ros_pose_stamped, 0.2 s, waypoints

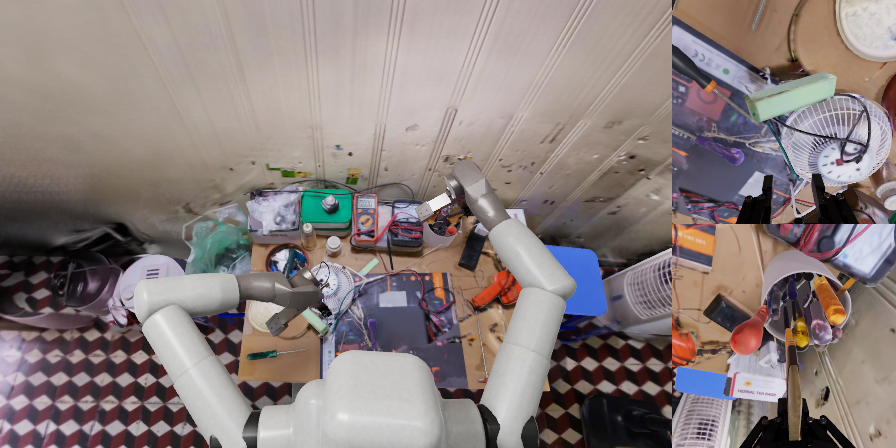R 598 -356 257, 15 -30 -94, 95 29 6, 9. L 325 89 173, 7 -17 -98, 83 56 -3, 36. Camera 34 53 1361, 43 -1 -90, -3 -100 -1
right_pose: {position: {x: 0.5977, y: -0.3557, z: 0.2575}, orientation: {x: 0.589, y: 0.790, z: -0.075, w: 0.153}}
right_gripper: {position: 0.0089}
left_pose: {position: {x: 0.3250, y: 0.0889, z: 0.1729}, orientation: {x: 0.468, y: 0.879, z: -0.056, w: 0.071}}
left_gripper: {position: 0.0359}

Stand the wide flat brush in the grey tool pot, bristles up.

right_pose: {position: {x: 0.5984, y: -0.3568, z: 0.2342}, orientation: {x: 0.590, y: 0.790, z: -0.073, w: 0.148}}
right_gripper: {position: 0.0043}
left_pose: {position: {x: 0.3249, y: 0.0890, z: 0.1728}, orientation: {x: 0.468, y: 0.879, z: -0.057, w: 0.071}}
left_gripper: {position: 0.0364}
